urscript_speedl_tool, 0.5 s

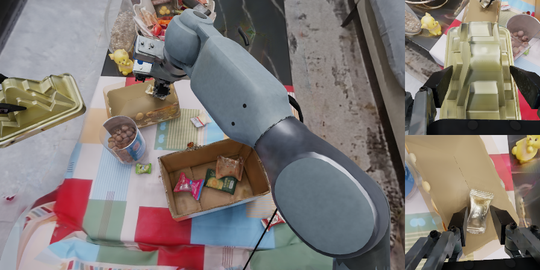R -139 599 404, -39 89 22, 8 -21 98, 32. L -411 453 293, 59 75 32, 47 0 -88, 75. Camera 706, 0 92 40, 100 0 0

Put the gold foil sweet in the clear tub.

speedl(in_tool([-0.001, -0.001, 0.002, 0.00, 0.01, 0.01]), a=5) # right
rq_move(138) # right
speedl(in_tool([0.000, 0.000, 0.000, 0.00, 0.00, 0.00]), a=5) # left
rq_move(169) # left
